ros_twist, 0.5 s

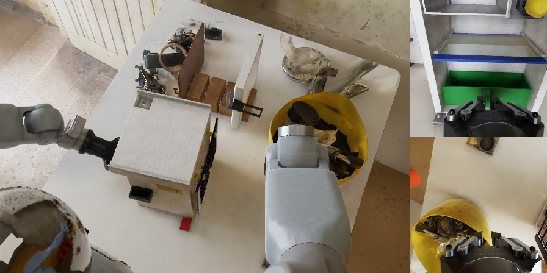R 460 -201 241, 35 9 -93, -42 90 -7, 16. L 384 126 50, 22 -86 -46, -97 -25 0, 10. Camera 43 -229 1156, 40 22 -89, 47 -88 0

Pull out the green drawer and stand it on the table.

right_twist: {linear: {x: -0.090, y: 0.072, z: 0.047}, angular: {x: 0.17, y: 0.02, z: -0.14}}
right_gripper: {position: 0.016}
left_twist: {linear: {x: -0.016, y: 0.061, z: 0.015}, angular: {x: 0.00, y: 0.00, z: 0.00}}
left_gripper: {position: 0.000}
